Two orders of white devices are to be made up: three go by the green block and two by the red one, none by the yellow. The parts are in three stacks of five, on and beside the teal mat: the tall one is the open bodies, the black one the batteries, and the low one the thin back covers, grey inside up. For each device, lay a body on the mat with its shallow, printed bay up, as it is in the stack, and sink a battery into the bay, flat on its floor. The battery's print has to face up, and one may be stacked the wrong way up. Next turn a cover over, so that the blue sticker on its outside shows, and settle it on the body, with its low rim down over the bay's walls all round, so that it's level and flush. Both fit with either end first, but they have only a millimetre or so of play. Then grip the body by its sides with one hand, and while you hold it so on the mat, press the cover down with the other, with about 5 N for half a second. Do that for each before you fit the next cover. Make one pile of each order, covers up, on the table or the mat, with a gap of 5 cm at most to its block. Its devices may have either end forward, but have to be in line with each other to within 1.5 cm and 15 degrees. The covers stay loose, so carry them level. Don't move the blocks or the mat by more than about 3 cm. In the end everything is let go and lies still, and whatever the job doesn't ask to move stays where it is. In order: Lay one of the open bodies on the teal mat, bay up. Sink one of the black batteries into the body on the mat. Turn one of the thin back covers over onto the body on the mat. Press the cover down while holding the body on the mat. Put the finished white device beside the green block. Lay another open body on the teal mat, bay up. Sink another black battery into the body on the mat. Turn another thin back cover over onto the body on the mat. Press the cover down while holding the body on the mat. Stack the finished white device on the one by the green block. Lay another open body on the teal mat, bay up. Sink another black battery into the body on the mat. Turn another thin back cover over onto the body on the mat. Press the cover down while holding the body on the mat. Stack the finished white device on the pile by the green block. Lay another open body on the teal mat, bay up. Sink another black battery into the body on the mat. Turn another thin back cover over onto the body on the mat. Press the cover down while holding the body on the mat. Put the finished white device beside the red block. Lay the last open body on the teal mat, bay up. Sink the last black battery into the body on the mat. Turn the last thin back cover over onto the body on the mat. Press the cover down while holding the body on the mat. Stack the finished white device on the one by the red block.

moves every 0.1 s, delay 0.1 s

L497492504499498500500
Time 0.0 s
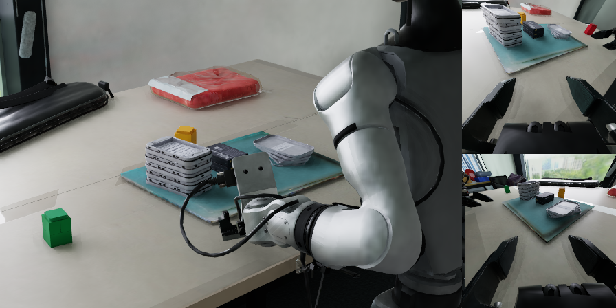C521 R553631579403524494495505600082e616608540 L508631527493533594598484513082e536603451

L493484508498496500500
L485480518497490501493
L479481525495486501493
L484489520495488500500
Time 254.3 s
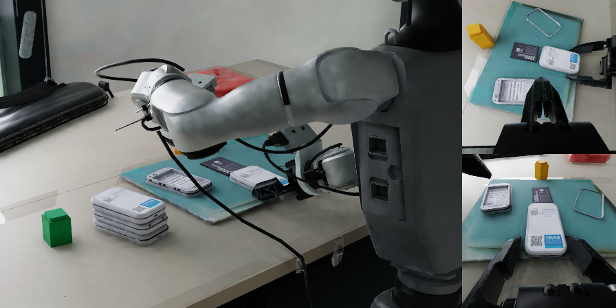C521 R513636559444550566576500565070e581619540 L491622559544570556582494443000e486584495

R502503502500501499491 L523514513
R502502501 L529518515
L523515511
R501501499500499500490 L520513509
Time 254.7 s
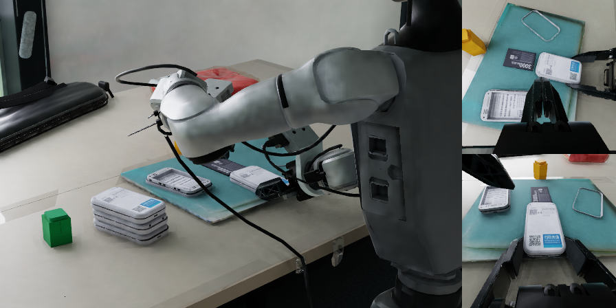C521 R513637559445550567577499564060e581619540 L497625563544570557582494443000e487586497

R501501500500500500490 L519512508499501500500
R501501500500500500490 L520512508
L514510506
L512510504
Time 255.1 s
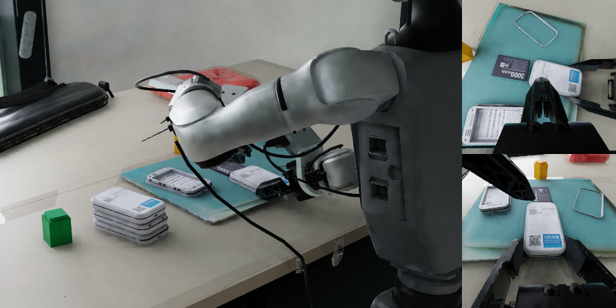C521 R513637559444550566576500565060e581619540 L504629567545570556582494443000e489589500

L510510503
L508510502
L505508501
L503509500
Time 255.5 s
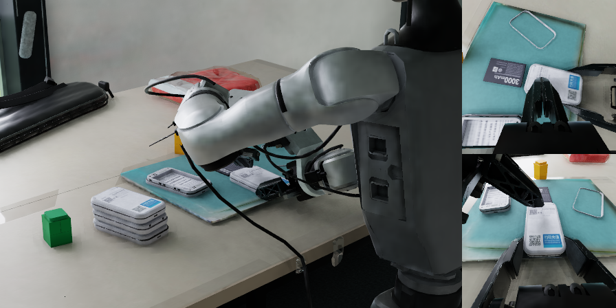C521 R513637559444550566576500564060e581619540 L507631568545570556582493443000e490591502

L503510500
L503510500
L502509500
L502508499
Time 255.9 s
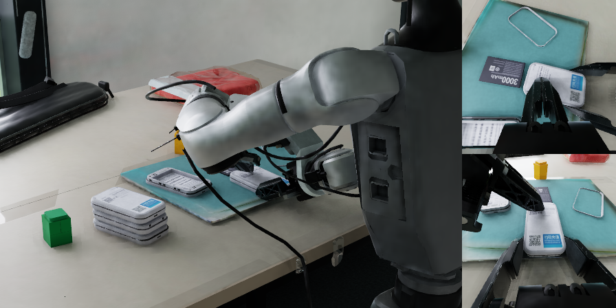C521 R513637559444550566576500564060e581619540 L507633568545569556582494443000e490592502

L502508498
L502508497
L502508497
L502507497
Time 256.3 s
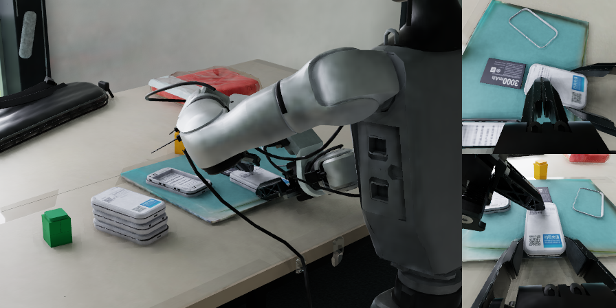C521 R513637559444550566576500564060e581619540 L507633569545569557582494443000e490592502

L502507497
L502507497
L502507497
L501507497
L501506497
L502506497
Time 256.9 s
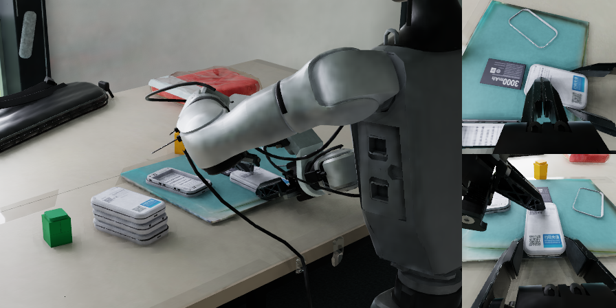C521 R513637559444550566576500564060e581619540 L507633569545568557581495442000e490592502

L502506497
L502506497
L502506497
L502506497
L502506497
L502506497
L502506497
L502506497
L496497494
L490488491
L481483486
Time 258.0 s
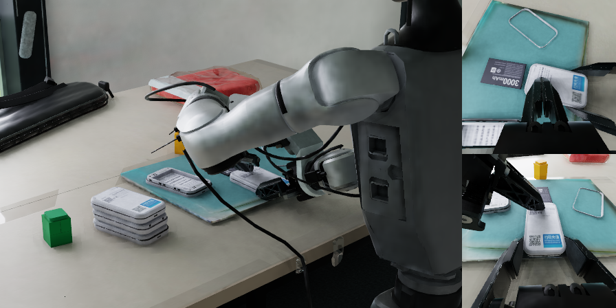C521 R513637559444550566576500564060e581619540 L506633568544570556582494443000e490592501

L477478487
R500496500 L480478493504493499540
R500492500 L482482497505486500540
R503481504 L487487500505481500540
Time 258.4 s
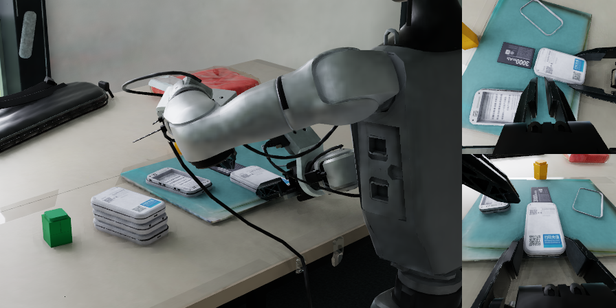C521 R514637559445550567577499564060e581619540 L497629563540572557585494448020e488588497

R505471507500501501490 L488489502505480500540
R513473516500502503490e506501497 L491490503505482500531
R519479523500503504490e515501497 L492490503505484500516
R525485530501505504490 L493491503505486500500
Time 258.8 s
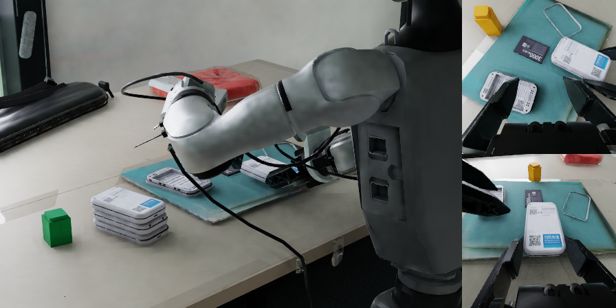C521 R519633562448553567578497563060e583619540 L493628562524570567595496469072e488590492

R514484523502503505490 L495492502504491500500
R513487520501502506490 L497492503503491500500
R517490523500503505490 L497493503503490500500
R524490529501505505490e523495503 L496494503504488500500
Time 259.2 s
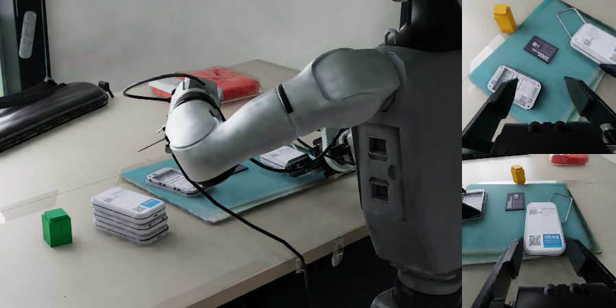C521 R527631570451553569580496559060e590619541 L491627563514569571598498483074e488592490

R515488522500504506490e515497501 L497493503504491500500
R516488523501503506490 L497493503504491500500
R520489526502503505490 L496494503503489500500
R526490530502505505490 L496495503504488500500
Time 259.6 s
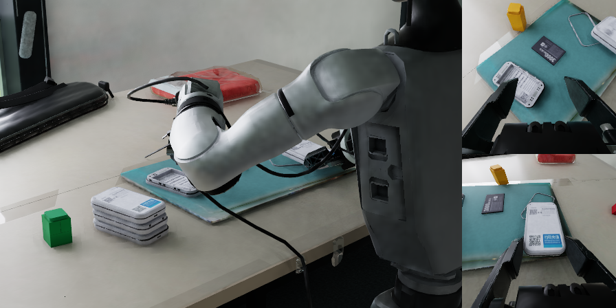C521 R536632578455554571583497555060e598617542 L489627563503568573600499496074e490594490

R515487523502504506490 L496494502503491500500
R516487525502504506490 L496494502503491500500
R519488527502504506490 L496494502503489500500
R526489532502506505490 L497495502504488500500e511516505
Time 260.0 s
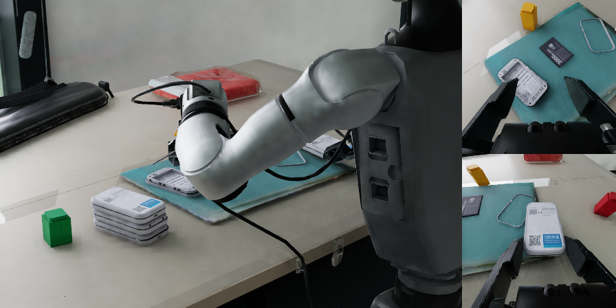C521 R545632585458554573586497551060e605614543 L487628563493567574600500509074e492598490

R516488526502504506490 L497494502503491501500e509512504
R517492526502504506490 L493494502503489502500
R520497528503504505490 L490495501503486503500
R521498528503505504490 L494496502504487501500
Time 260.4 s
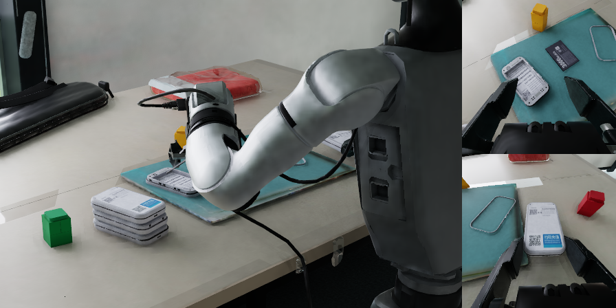C521 R552632592460554574588499548060e611610544 L486627564484566574598500521074e495602492

R510502521504503505490 L493495501504485501500
R502507513505502505490 L492496501504482501500
R499505509505501504490 L493496501504480501500
R497500505503500502490 L491496500504479502500
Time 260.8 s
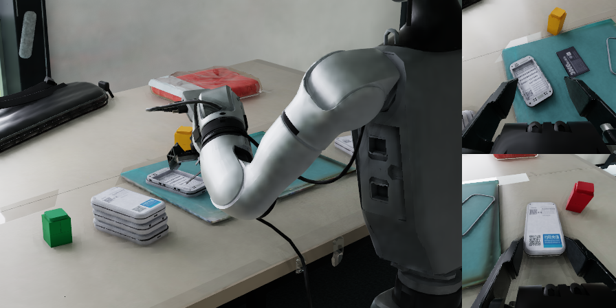C521 R558637598463552577590500543060e614609542 L483628565466563570590501543074e501607495

R497499503 L491497500504479502500
R497500502 L490497500504478502500
R497501501 L489497500504479503500
R498502501 L490499499503480503500
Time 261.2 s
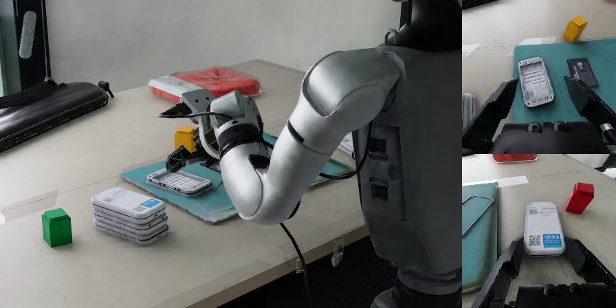C521 R558637599464550578591500542060e613609542 L480628565449561561576500564074e508611499

R498502500 L492502499503485502500
R498502500 L495504501502490502500
R498502500500499501515 L498502502502495502500
R498502499499499501515 L502499504
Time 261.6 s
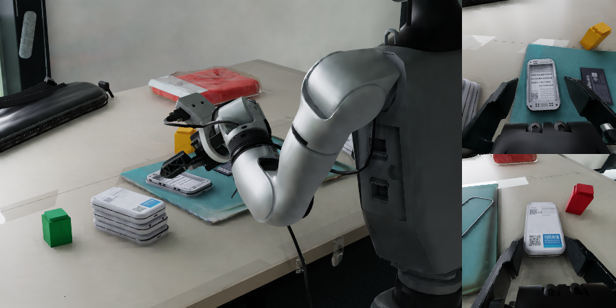C521 R558638600463550579591500542061e613609542 L476629564437559551563500577074e511613501

R498500500500499501510 L503497503
L504497504
L504497504
L504497504
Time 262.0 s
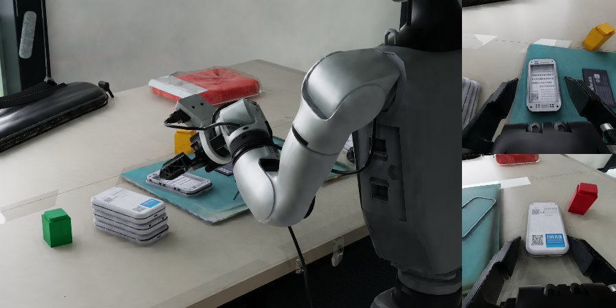C521 R557638599462549578590501544073e613610542 L476630564436558550562501578074e512613501

R501497500 L503497503
R501493500 L502497502
R501489500 L501498501
R499487500
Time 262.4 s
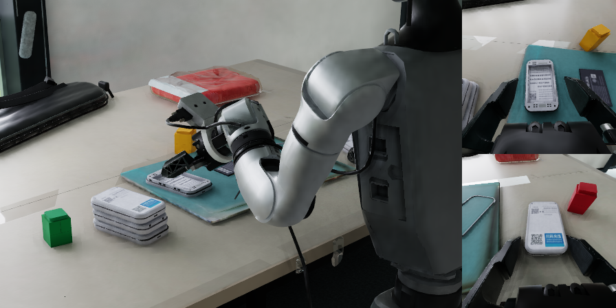C521 R558638599462551578590500543073e613609542 L477629565436557551563500578074e512613501

R499485501
R498482502502500502500
R498482502502500502500
R497482501503500502500
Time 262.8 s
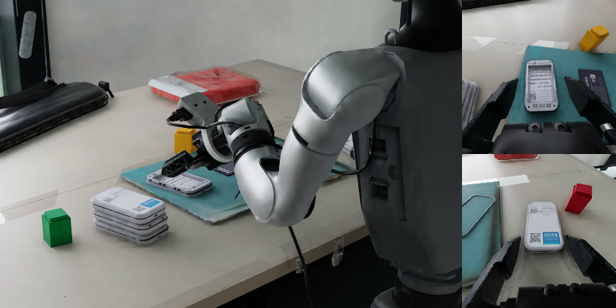C521 R559636598464553577590499543073e614609542 L477629565436557552563500578074e512613501

R497485502503500503500
R497488503503500503500
R497490504503500503500
R497490503503500503500
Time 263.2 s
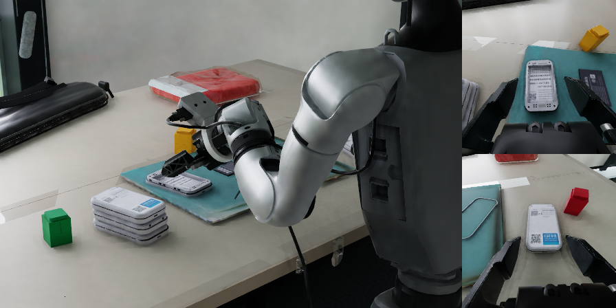C521 R559634598464553577590500543073e614608542 L477629565436557552563500578074e512613501

R497491503503500502500
R497491503503500503500
R498492503502500502500
R498493503
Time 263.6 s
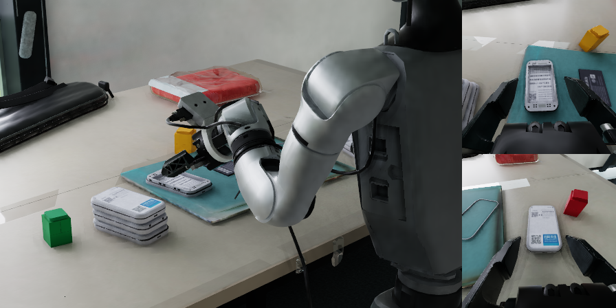C521 R558633598463552577590500543073e614608542 L477629565436557552563500578074e512613501

R498496501
hold
hold
hold
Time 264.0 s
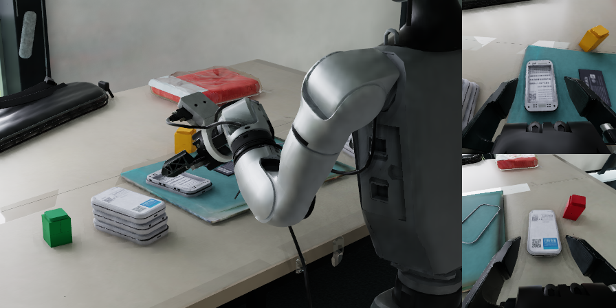C521 R558632599463550578590501543073e614608543 L477629565436557552563500578074e512613501

hold
L497508502
L494516503
L494522502
L495523499
L497515499
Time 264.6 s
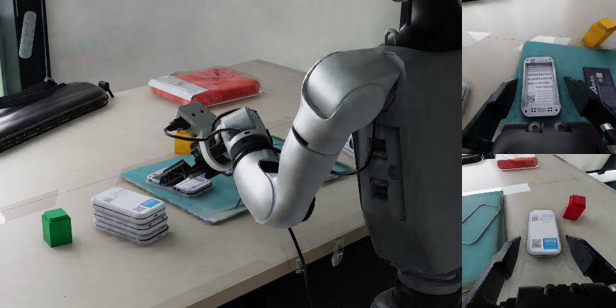C521 R558632599463550578590500543073e614608543 L476634566437558552563499577074e512613501

L497508499
L497503499
L497502498
L498502498499499500474
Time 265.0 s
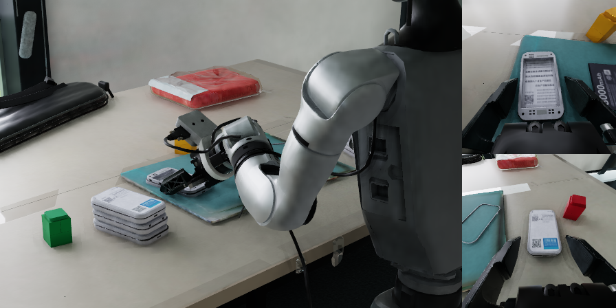C521 R558632599463550578590500543073e614608543 L476637566437557552563499577074e512614500

L498502498499499501474
L498502498499499500486
L498501499500499500490
L499501498500499500490
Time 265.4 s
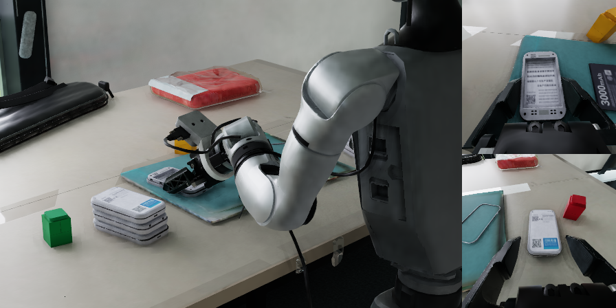C521 R558632599463550578590500543073e614608543 L476637566437557552563499578060e512614500

L498501498500499500490
L499498499
L499494499
L506487499499501500490
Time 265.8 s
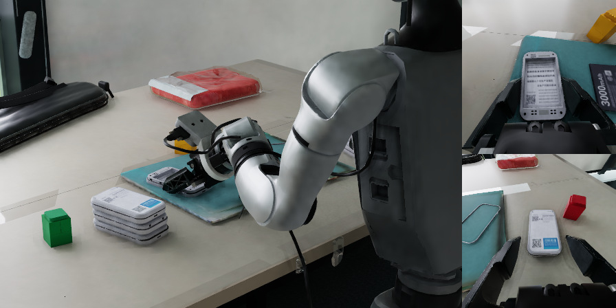C521 R558632599463550578590500543073e614608543 L476637566436557552563500578060e512614500

L514479501
L528479504502505500490
L537484504502507499490
L531490504502506500490
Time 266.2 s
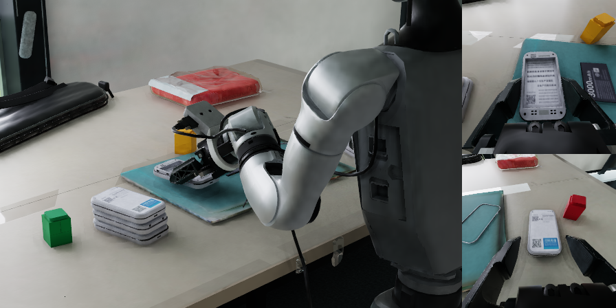C521 R558632599463550578590500543073e614608543 L479633565436558551563502578060e514614501

L534493504502507500490
L539496504502507500490
L535496504501507500490
L535495504501507500490
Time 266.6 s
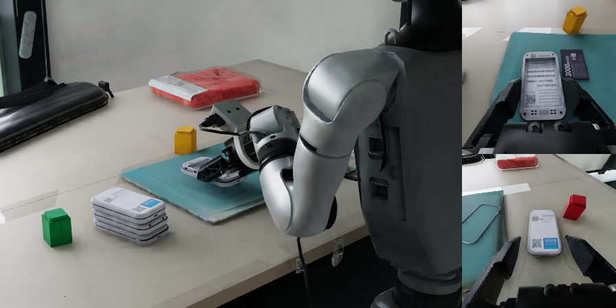C521 R558632599463550578590500543073e614608543 L492632565440558555568501573060e519616500

Re501499501 L523496503501504500490e509502499
L531497503502505500490
Re501499500 L521497503502504500490e505501498
L520496504502504500490
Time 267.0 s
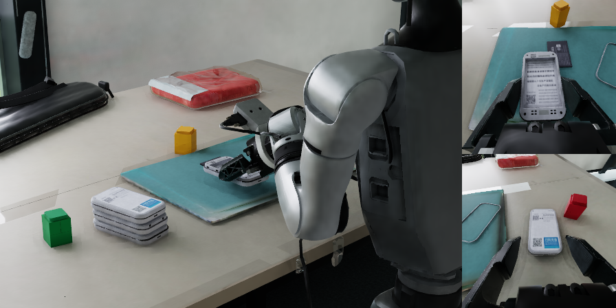C521 R558632598463551578590500543073e614608543 L500632565443558558572502570060e523617499

Re501499500 L511496503502502500490e499500500
Re501499500 L509496503502502499490e496499500
L520501504502504498490
Re501499500 L519501504502504498490e502501498
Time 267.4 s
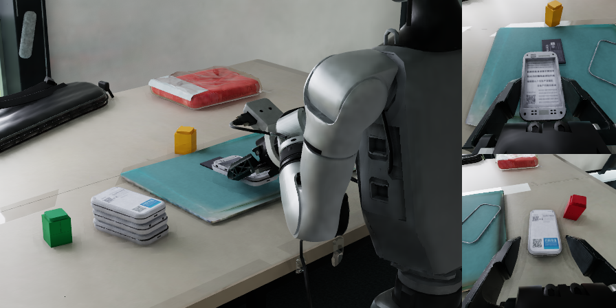C521 R558632599463550578590501543073e614608543 L503631565442557558572503569060e523617499

Re501499500 L515501503501503499490e499500499
L520503503501504499490
L518510503501504499490
L514516504501503498490
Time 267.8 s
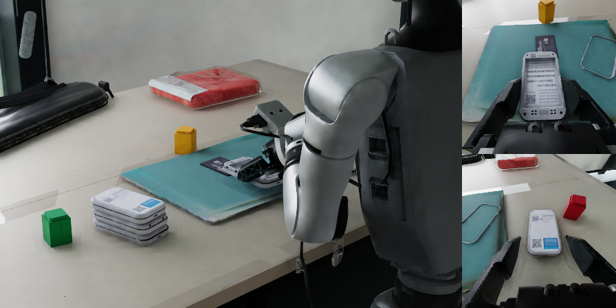C521 R558632599463550578590500543073e614608543 L508633566445557560575502566060e523617498

L505513504
L503509503
L503504502
L503502501
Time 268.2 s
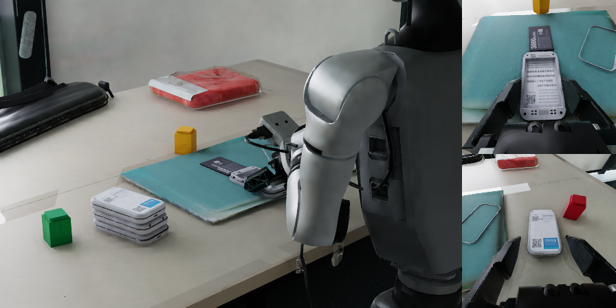C521 R558632599463550578590500543073e614608543 L509637567446557561575501566060e523618497

L503502500500501500516
L503502499500501500516
L504502499500501499511
L505502500
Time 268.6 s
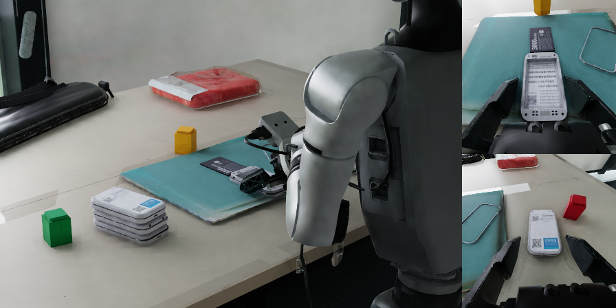C521 R558632599463550578590500543073e614608543 L509637567445556561575501567073e523618496

L505502500
L505502500
L504501500
R496493499 L503496500
R491486498500498500500 L502492500
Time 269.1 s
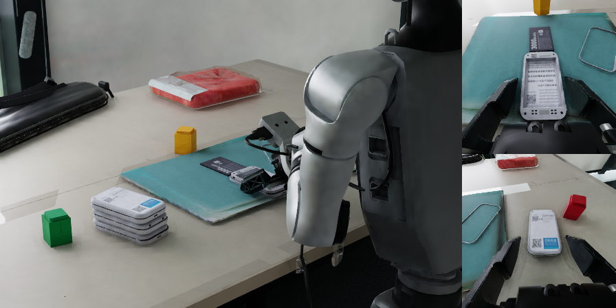C521 R558631599463550578590500543073e614608544 L510637567445557562575501566074e523618496

R478487494499495499490 L501485500
R469492492499495498490 L498477501
R476499491498496499495e482508511 L495480501e499498508
R485504491497497498500 L495486501
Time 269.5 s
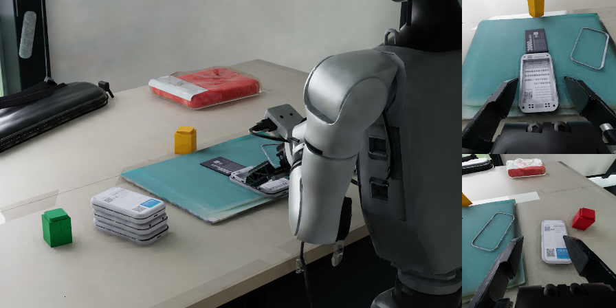C521 R549626598459549577589501547064e609610549 L512633567448558562577501564074e524618498

R481505492497496497500 L491484497
R467503490498495498500 L486478493502498501500
R462504488497494498500 L485475491502498501500
R462506487497494497500 L478480484502498501500e500501497
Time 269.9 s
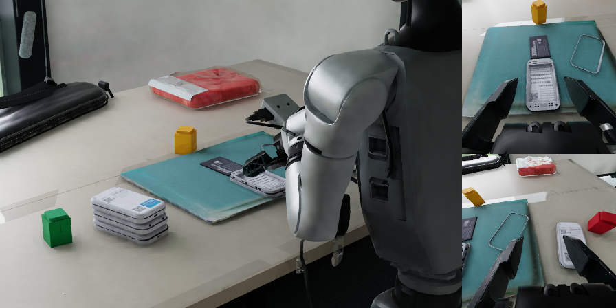C521 R540626595456551574586501551064e601612552 L510629565448558562577502564074e523617498

R462506488498493496500 L471486478502498501500e496502489
R462506487498493496500 L467489474503498501500
R462505488498493496500 L466490473503498501500
R462504488498493497500 L466490473504498501500
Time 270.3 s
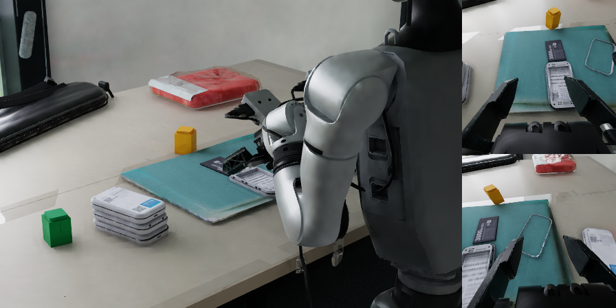C521 R526627591451554569582501557064e589614555 L501625557447558562577502564074e522618494

R462504488498494497500 L467490473504499501500
R461503489498494497500 L468491474504498501500
R460503489499494497500 L470492476504498500500
R461503489499493497500 L471492478503498501500e478487468
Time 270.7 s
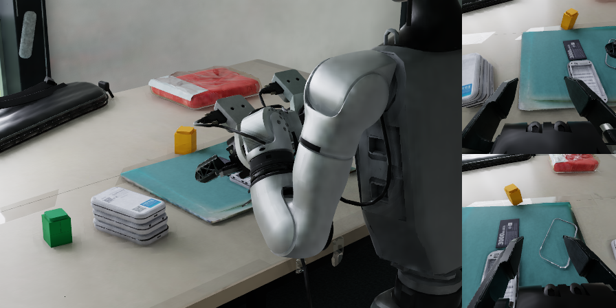C521 R512627588448556564578501563064e577613556 L492624547447557563577502564074e516617485

R476503493500495498500 L479491487504498501500e482488477
R478501493500496499500 L484491492504498500500
R477499493500496500500 L487492495504497500500
R476498494500497500500 L484493492503497501500
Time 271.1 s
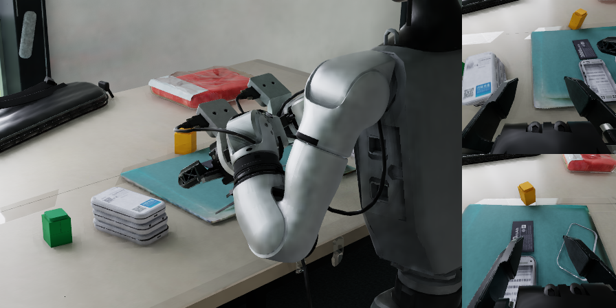C521 R504628585446559561574499567064e570611557 L486624542448557564578501563074e511613477

R479499493499497500500 L486494493503497501500
R482499494500497500500 L485494493502496502500
R487498495 L487493495502496503500
R490499496 L488493496502496503500
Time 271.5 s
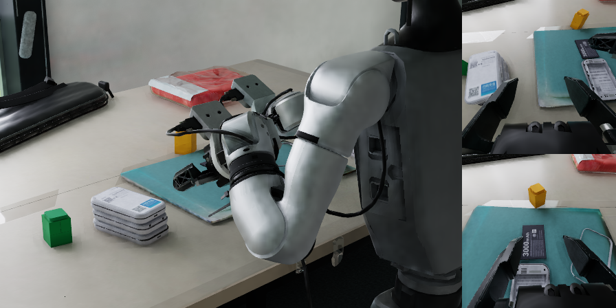C521 R498629584446560559573499568064e565609556 L485624540449557565578499562074e511612474

R490500496500498501500 L489494497502496503500
R489500496500497501500 L490493498502496503500
R489501496501497501500 L490493498502497503500
R489501495501498501500 L491493498502497502500e494496497
